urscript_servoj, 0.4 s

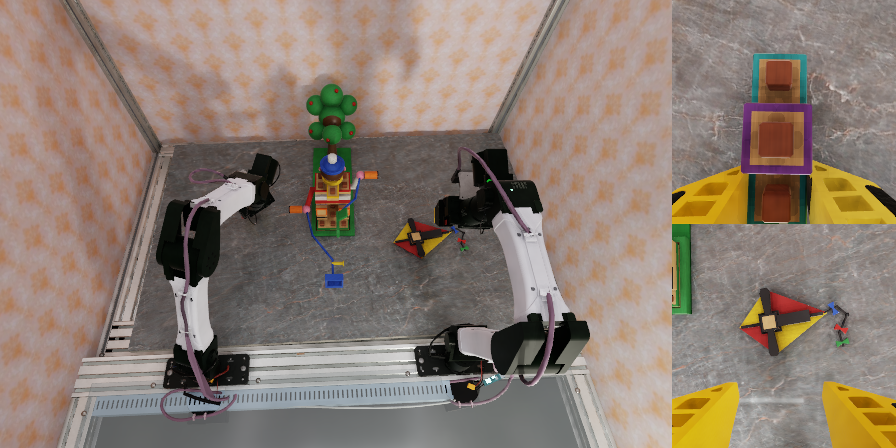R joints -2 71 77 -71 -5 2, 273 -297 226, 41 8 -91, -3 -99 -10, 53. L joints -15 120 85 -37 -25 -51, 458 227 41, 41 30 -86, 60 -80 0, 31. Camera -175 4 956, 52 -3 -85, -5 -100 0
servoj([-0.0365, 1.2377, 1.3423, -1.2395, -0.0935, 0.0396]) # right
rq_move(109) # right
servoj([-0.2634, 2.0866, 1.4883, -0.6375, -0.4364, -0.8841]) # left
rq_move(169) # left

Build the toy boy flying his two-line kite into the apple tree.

servoj([0.0152, 1.2829, 1.3841, -1.2781, -0.2593, 0.2221]) # right
servoj([-0.3169, 1.8866, 1.5240, -0.7637, -0.4194, -0.7998]) # left
rq_move(255) # left
